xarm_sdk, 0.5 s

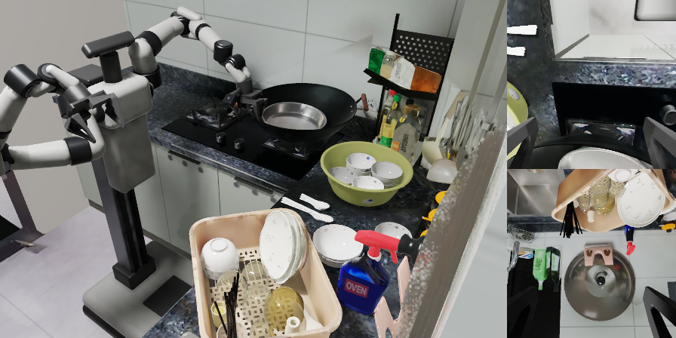R 322 -250 447, 78 2 -63, -1 100 2, 89. L 370 291 278, 17 -1 -99, -99 0 -17, 89. Base. Camera 1152 -779 955, -48 67 -56, 81 58 0
right.set_servo_cartesian([321.7, -250.1, 447.1, 178.2, 51.0, 179.0])
right.set_gripper_position(842)
left.set_servo_cartesian([369.6, 290.5, 278.0, -170.5, -0.4, -90.3])
left.set_gripper_position(843)
base.move(0.0, 0.0, 0.0)

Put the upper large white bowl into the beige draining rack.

right.set_servo_cartesian([321.6, -250.0, 447.1, 178.2, 51.0, 179.0])
left.set_servo_cartesian([369.5, 290.4, 278.0, -170.5, -0.5, -90.3])
left.set_gripper_position(841)
base.move(23.7, -5.5, 0.0)
